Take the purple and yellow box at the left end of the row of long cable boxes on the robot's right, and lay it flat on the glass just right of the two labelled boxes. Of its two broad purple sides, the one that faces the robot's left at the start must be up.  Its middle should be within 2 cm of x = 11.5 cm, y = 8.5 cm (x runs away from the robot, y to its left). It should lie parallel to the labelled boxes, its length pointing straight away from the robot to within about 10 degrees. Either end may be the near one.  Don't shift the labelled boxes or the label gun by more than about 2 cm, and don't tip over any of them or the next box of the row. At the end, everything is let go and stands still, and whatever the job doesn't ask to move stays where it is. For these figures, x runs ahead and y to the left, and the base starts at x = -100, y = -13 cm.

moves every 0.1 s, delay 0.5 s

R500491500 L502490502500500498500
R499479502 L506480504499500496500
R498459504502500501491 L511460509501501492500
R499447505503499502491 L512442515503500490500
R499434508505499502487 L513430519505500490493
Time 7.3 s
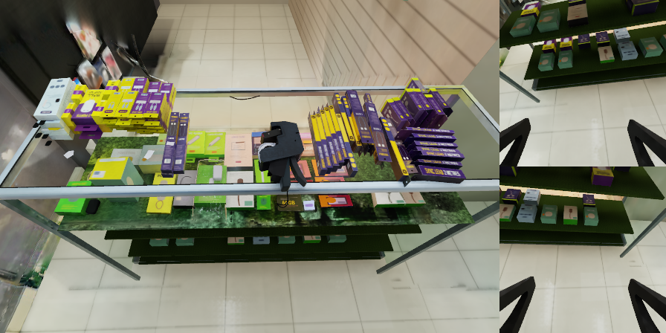C554 R592735245512555582599488493099e592710128 L455734250494555583599517496100e445709134

R501428510505500501493 L517428518505500488493
R502426510505500500488 L516430515504500488493
R503428508505499500493 L516431515504500488500
R503430507505499501488 L515431515504500489495
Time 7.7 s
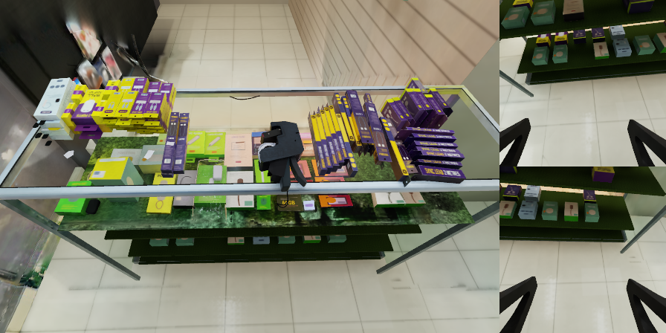C554 R591729244511559580599489494093e592710129 L457729250498560580599510496100e445709135

R504430506505500500493 L516431515504500488500
R503430506505500500489 L516432514504500488495
R502430505504500501493 L516432514504501488500
R503431504504500501488 L516433513503501488495
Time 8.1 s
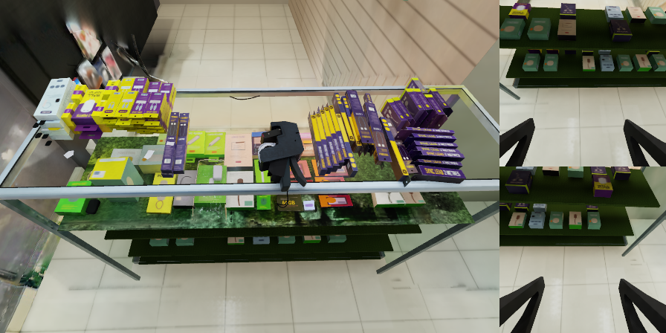C554 R589705246508560580600493495075e593708137 L462702256507560580600492497089e449708148

R503431505505500501492 L515434513503500488500
R503432504504500500488 L516434512503500488494e502471546
R503433503504500500493e592429538 L517435511502501488500e496467545
R503433503504499497489e621392535 L516435511503502492495
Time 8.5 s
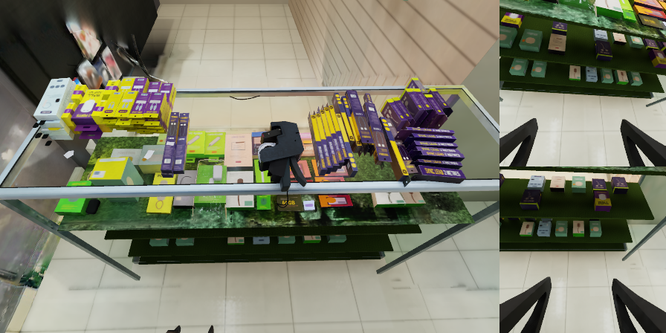C554 R588683247506561579600496496060e595704149 L467679261516558580597476497083e454703163

R509437500502500492493 L514436513503501491500
R500438509507499493489 L511440512501501493495e444438538
R487444517510498497494 L510442513500501494500e457436535
R481462526511498500493e491475526 L509445514500500495495
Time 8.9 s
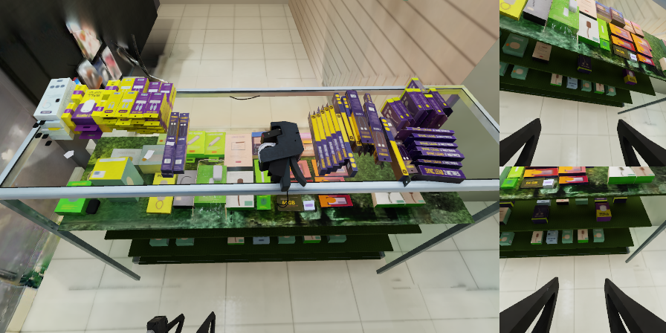C554 R587663249501560580600504496046e602694162 L471659265524554580592460500077e456694178

R480469534513499501500e489478525 L511449513499500492500
R488478527510500499500 L512462511498501493500e494457520
R490486522507501500500 L510471509499501496500e493464514
R492494512504500500500 L500487506
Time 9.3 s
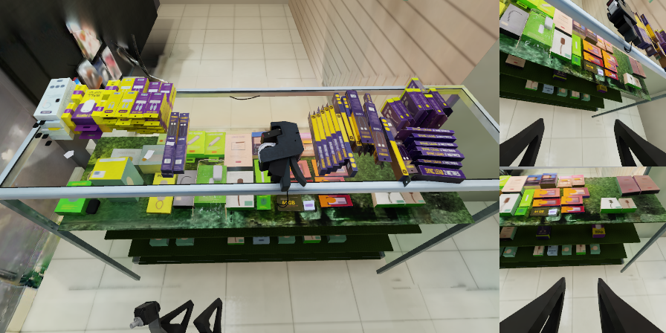C554 R590638251504554584600500495032e633660173 L478633268534547581583445497070e445676194

R495496505e498494505 L498498504
R498497501e502493502 L499503502
R500497500 L500504502
R503495500 L500503502
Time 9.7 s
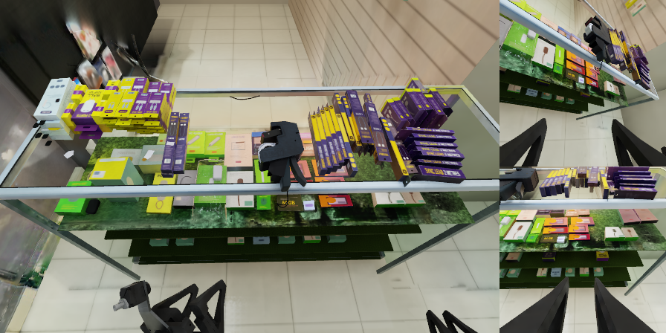C554 R584627262503540592600500496027e630654181 L482614272540543581576436496066e440658204

R503496500 L500503502
R503497500 L499502502
R503499500
R502500500
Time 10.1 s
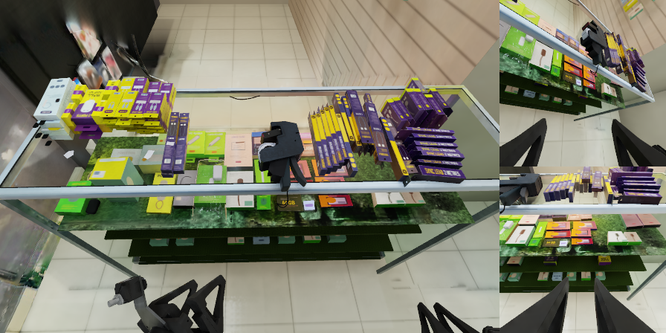C554 R581627264502538593600501497027e628654183 L482611273540542581576435496066e439654205

hold
hold
hold
hold
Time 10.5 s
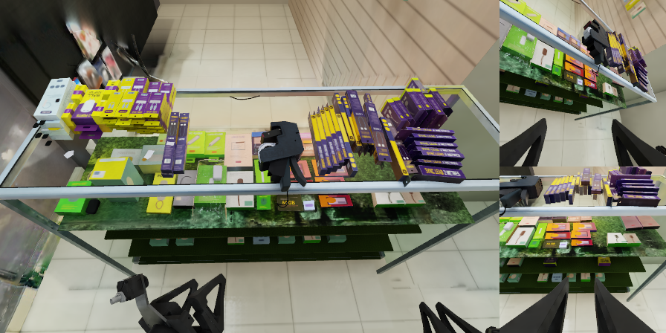C554 R582626264503537593600500497027e628654183 L482612273540543581576435497066e439654205

hold
hold
B504502500
B509504500
B514506500
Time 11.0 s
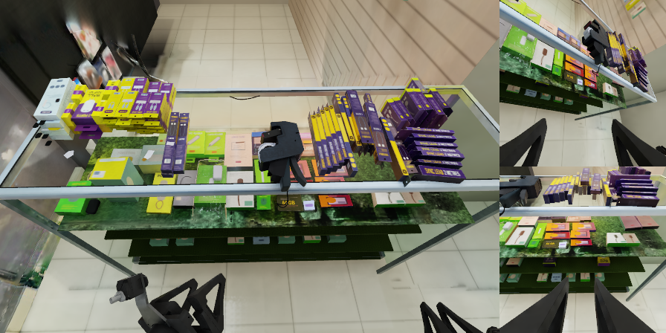C554 R582626264503537593600500497027e628653183 L482612273540543581576435497066e439654206

B517507501
B519508501
B519508500
B519508501
B519508501
B519508501
B519508501
B519508501
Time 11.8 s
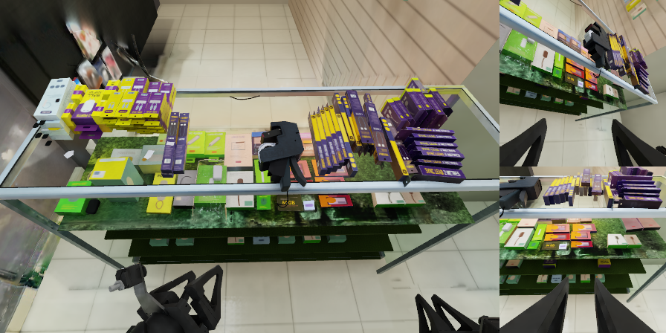C554 R581626268503537593600500497027e627653187 L481612277540543581576435497066e437654209

B519508501
B520508501
B520508501
B520508501
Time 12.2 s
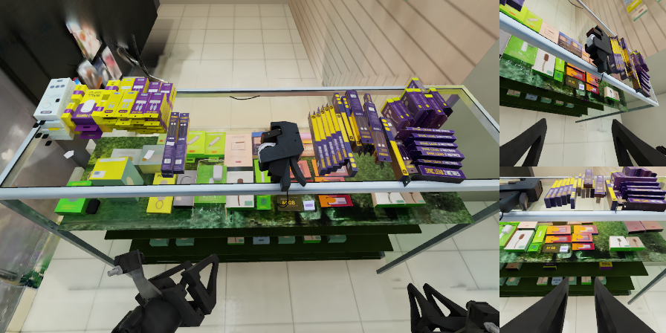C554 R579626273503537593600500497027e625653192 L479612282540543581576435497066e435654213

B519508501
B519508501
B519508501
B519508501
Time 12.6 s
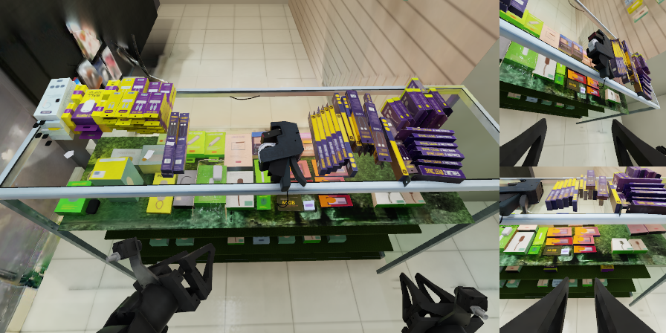C554 R577626277503537593600500497027e624653196 L477612286539543581576435498066e434654218

B519508501
B519508502
B519508501
B519508501
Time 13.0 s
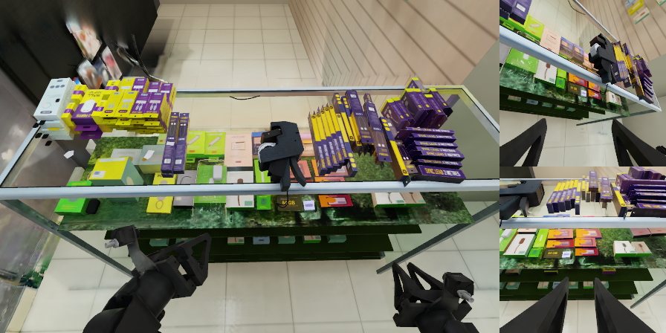C554 R575626282503537593600500497027e622653201 L475612291539543581576435498066e432654223

B519508501
B520508501
B520509501
B520509501
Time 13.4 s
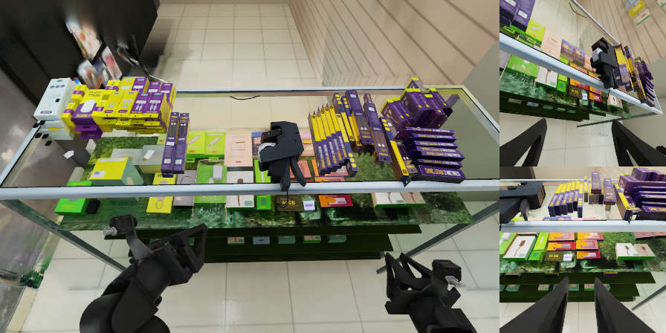C554 R573626287502537593600500497027e620653206 L473612295539543581576435498066e430654227

B519509501
B519508502
B519508502
B519508501
